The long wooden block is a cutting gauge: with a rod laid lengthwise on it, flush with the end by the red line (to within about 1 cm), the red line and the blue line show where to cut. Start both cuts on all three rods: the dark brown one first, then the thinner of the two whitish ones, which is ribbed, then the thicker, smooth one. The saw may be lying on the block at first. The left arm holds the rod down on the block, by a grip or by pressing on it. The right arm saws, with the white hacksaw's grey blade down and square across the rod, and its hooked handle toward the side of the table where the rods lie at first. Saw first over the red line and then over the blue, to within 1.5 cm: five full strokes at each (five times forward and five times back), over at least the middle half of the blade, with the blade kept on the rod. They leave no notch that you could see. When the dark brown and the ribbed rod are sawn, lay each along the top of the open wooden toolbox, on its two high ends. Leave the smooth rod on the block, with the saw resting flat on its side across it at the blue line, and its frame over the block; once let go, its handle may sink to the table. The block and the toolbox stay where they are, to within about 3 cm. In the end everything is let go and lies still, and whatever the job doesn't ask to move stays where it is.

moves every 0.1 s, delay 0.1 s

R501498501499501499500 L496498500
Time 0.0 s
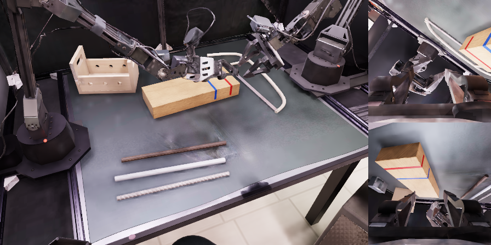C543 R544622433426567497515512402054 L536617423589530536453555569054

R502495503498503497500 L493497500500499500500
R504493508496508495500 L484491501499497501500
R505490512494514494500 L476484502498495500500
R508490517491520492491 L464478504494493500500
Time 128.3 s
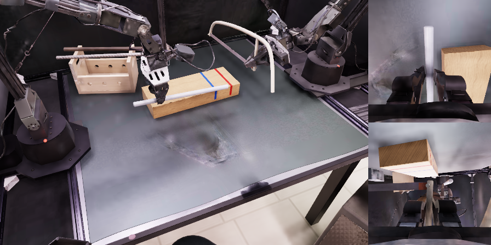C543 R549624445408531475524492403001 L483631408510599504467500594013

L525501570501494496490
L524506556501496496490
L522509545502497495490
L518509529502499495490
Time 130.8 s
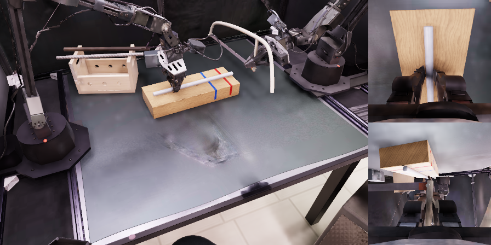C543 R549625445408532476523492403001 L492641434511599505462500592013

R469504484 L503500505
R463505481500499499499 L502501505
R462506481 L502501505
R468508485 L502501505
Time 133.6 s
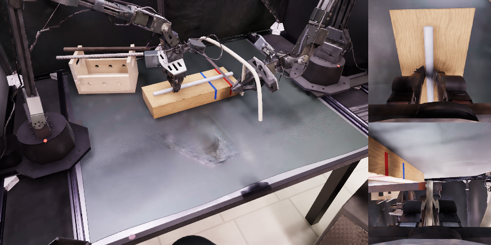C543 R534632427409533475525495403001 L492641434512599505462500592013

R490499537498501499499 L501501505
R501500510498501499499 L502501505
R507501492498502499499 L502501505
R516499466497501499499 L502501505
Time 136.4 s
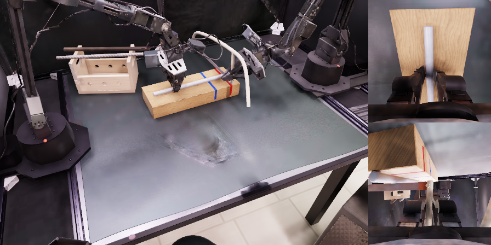C543 R530632437409533476523493403001 L493641434512599505462500592013

R502500500 L501501505
L502501504
L501501505
L502501504
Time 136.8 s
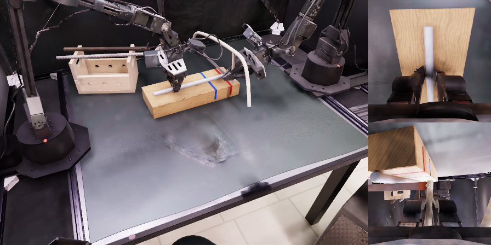C543 R531631437409533476523493403001 L493641434512599505462500592013

L502501504
L502501504
L502501504
R504501493499501498499 L502501504
R507502486499502497499 L501501505
R514501464499501498499 L502501504
R519499446498500499499 L502501504
R526497427498498500499 L501501505
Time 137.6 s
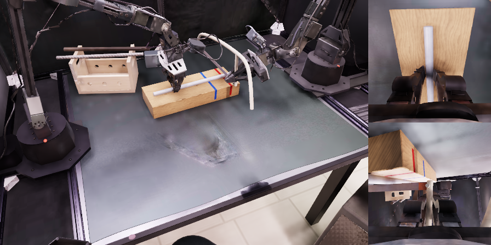C543 R535631428409535478520491402001 L493641434512599505462500592013

R529496419 L502501504
R529499423 L502501504
R528500431499499500499 L502500505
R521505452501499500499 L501501504
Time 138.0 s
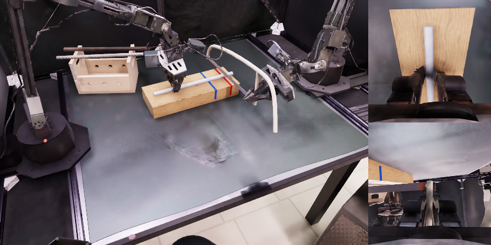C543 R546631401410535475523491403001 L493641434512599505462500592013

R515507469503499500499 L501501504
R504507495503500499499 L502501504
R498508512503499499499 L502501504
R488506533 L501501504
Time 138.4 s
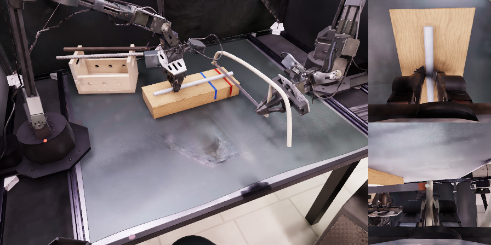C543 R551633396411537474526496404001 L493641434512599505462500592013

R479504550501499500499 L501501504
R469499564 L501501504
R466496570499500500499 L501501504
R467495570499501500499 L502501504
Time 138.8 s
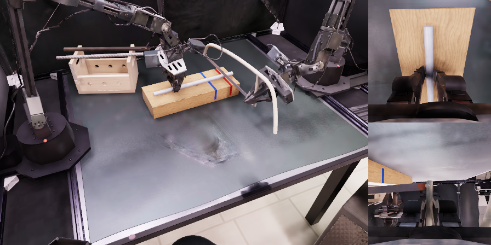C543 R543633412411537473528496404001 L493641434512599505462500592013

R469496566499501501499 L502501504
R478498550499502500499 L501501504
R486499537499502500499 L501501504
R497501510499501499499 L502501504
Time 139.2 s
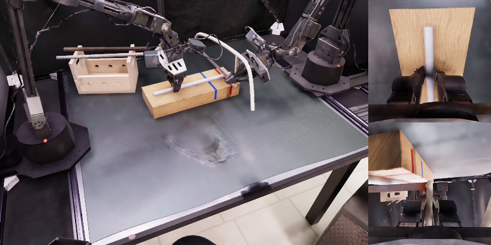C543 R532632433410535475524493403001 L493641434512599505462500592013

R503501494499502499499 L501501504
R512499468498502500499 L501501504
R519498448498501500499 L501501504
R526496427498498501499 L501501504
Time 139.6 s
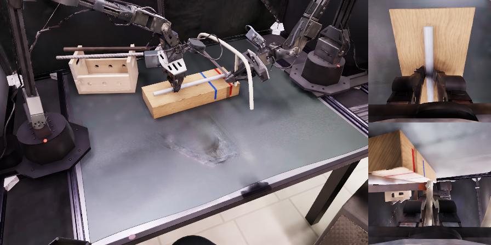C543 R534631431409535478520491402001 L493641434512599505462500592013

R528496419 L501501504
R529498423 L501501504
R528501430500499500499 L501501504
R521505452501499499499 L501501504
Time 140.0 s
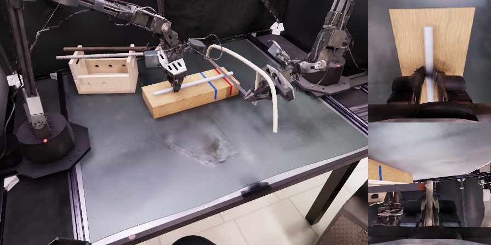C543 R545631404410535475523491403001 L493641434512599505462500592013

R515506469502499499499 L501501504
R504507495503500500499 L501501504
R497508513503499500499 L502501504
R487506534503499500499 L501501504
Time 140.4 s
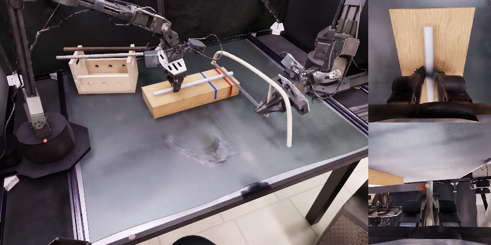C543 R551633396411537474526495404001 L493641434512599505462500592013

R478504551502499500499 L501501504
R469498564 L501502504
R467496569499500501499 L501501504
R468495567498501501499 L501501504
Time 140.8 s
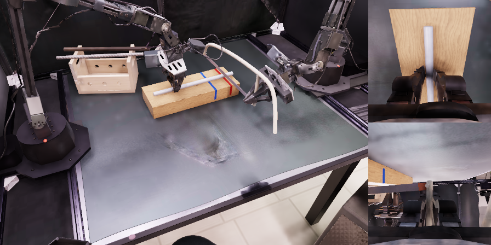C543 R543634412411537473528496404001 L493641434512599505462500592013

R469495565 L501501504
R478497550499501500499 L501501504
R485498538499502500499 L501501504
R497501511499502499499 L502501504
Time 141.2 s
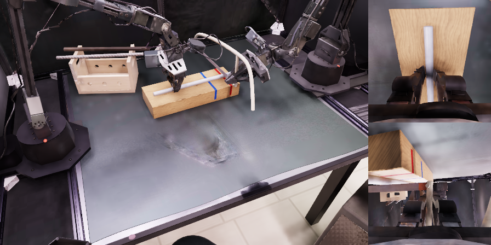C543 R532632434410535475524493403001 L493641434512599505462500592013

R503501493499502499499 L501501504
R512500467498502500499 L501501504
R518498447 L501501504
R526497427498498501499 L501501504
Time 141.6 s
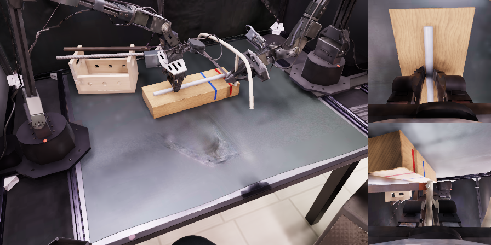C543 R534631431409535478520491402001 L493641434512599505462500592013

R528495419498498501499 L502501504
R529498424 L501501504
R528501431500499499499 L502501504
R521504452502500500499 L501501504
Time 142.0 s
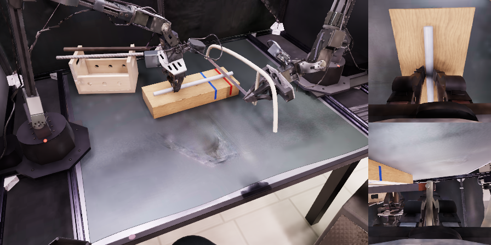C543 R545631404410535475523490403001 L493641434512599505462500592013

R515507468503499500499 L502501504
R504507494503499500499 L501501504
R496506512503499500499 L501501504
R487506535503499500499 L501501504
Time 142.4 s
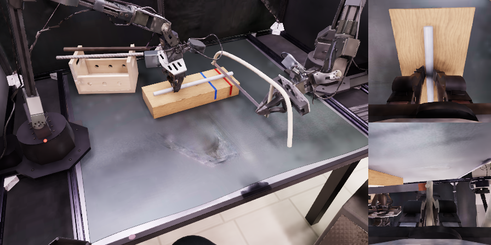C543 R551633395411537474525494403001 L493641434512599505462500592013

R479503551502499500499 L501501504
R470497564 L501501504
R466496569499500501499 L501501504
R466494567 L501501504
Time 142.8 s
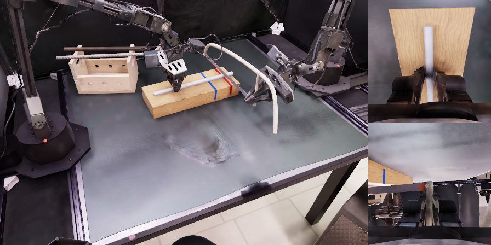C543 R541633415411537473527495404001 L493641434512599505462500592013

R469495565499501501499 L501501504
R478497550499502500499 L502501504
R485498536499501500499 L501501504
R493500517 L501501504
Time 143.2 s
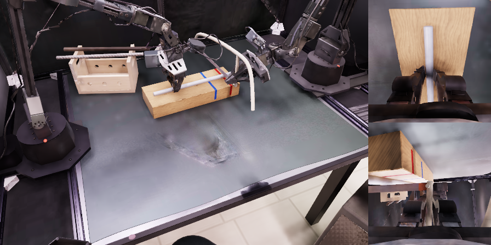C543 R532632433410536475524493403001 L493641434512599505462500592013

R497500507 L501501504
R498499502 L501501504
R498499501 L501501504
R498499501 L501501504
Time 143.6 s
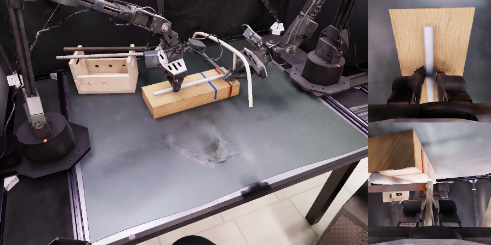C543 R531632436410536474525493403001 L493641434512599505462500592013

R498499501 L501501504
R498499501 L502501504
L501501504
R498499500 L501501504
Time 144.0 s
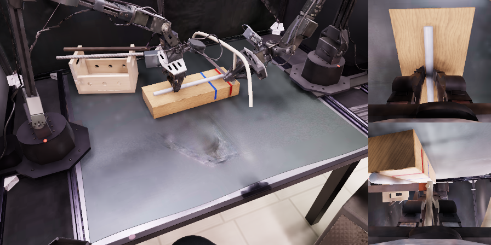C543 R531632436410536474525493403001 L493641434512599505462500592013

L501501504
R498499501 L501501504
L501501504
L501501504
L501501504
L501501504
L501501504
R498496499 L501501504
R497493498501500499499 L501501504
R487490494501501498499 L501501504
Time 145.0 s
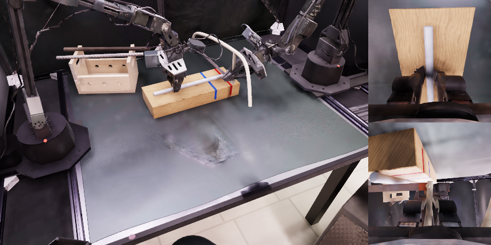C543 R531632436410537475524493403001 L493641434512599505462500592013

R478488489502500497499 L502501504
R472491484502499497499 L501501504
R470496482502498498499 L502501504
R476504485 L501501504
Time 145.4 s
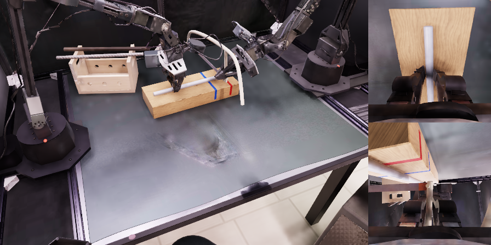C543 R523629434412541477522493403001 L493641434512599505462500592013

R481508488 L501501504
R489508491 L501501504
R494505492 L501501504
R498501493 L502501504
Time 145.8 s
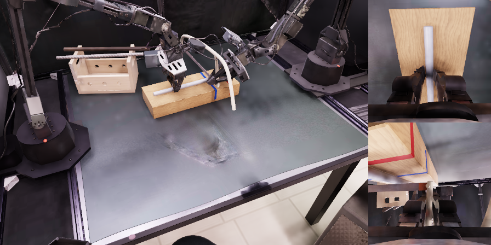C543 R517632432412542478522493403001 L493641434512599505462500592013

R500500494 L501501504
R504501487500500499499 L501501504
R508502480499501499499 L501501504
R515500459498500500499 L501501504
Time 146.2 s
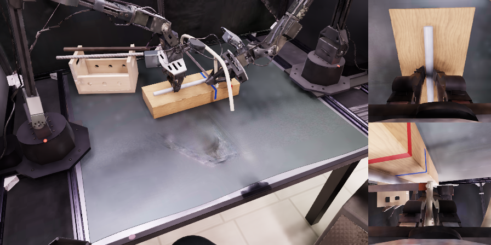C543 R517632431411542479520493402001 L493641434512599505462500592013

R522499441497499500499 L501501504
R529497425 L501501504
R533498417 L501501504
R533498422499498500499 L501501504
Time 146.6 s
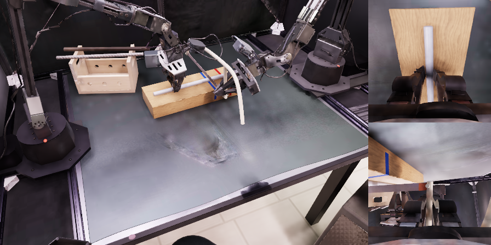C543 R525631408411541479520492402001 L493641434512599505462500592013

R533501429 L501501504
R526504450501498499499 L501501504
R521508467502498499499 L502501504
R510509493503498499499 L501501504
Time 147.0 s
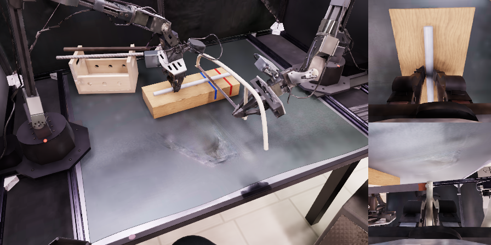C543 R534632390412542477522493403001 L493641434512599505462500592013

R502509512503498499499 L501501504
R491506533503497499499 L501501504
R483505552503498499499 L501501504
R473498566 L501501504
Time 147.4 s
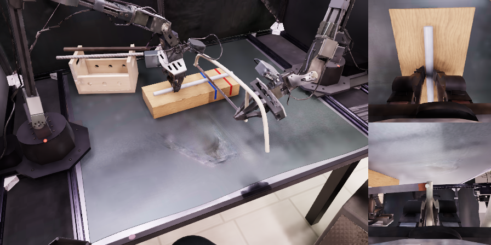C543 R532635396413543475527498404001 L493641434512599505462500592013

R470495573499500500499 L501501504
R472494570 L502501504
R474496567499500501499 L501501504
R483497550499501500499 L501501504
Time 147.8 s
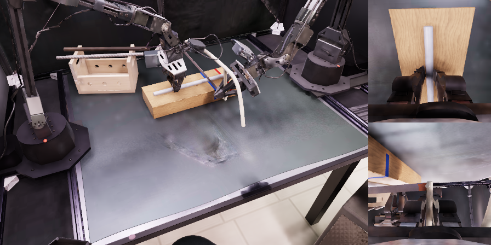C543 R521633418412542476525496403001 L493641434512599505462500592013

R491499535499501499499 L501501504
R502500508499500499499 L501501504
R509501490498501499499 L501501503
R518499465 L501501503
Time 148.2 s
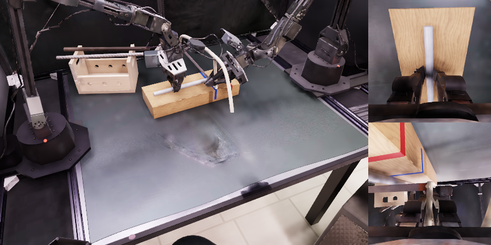C543 R516633430411541479520493402001 L493641434512599505462500592013

R525498445497500500499 L501501503
R532496425498498500499 L501501503
R534495417498497500499 L502501503
R534499422 L501501504
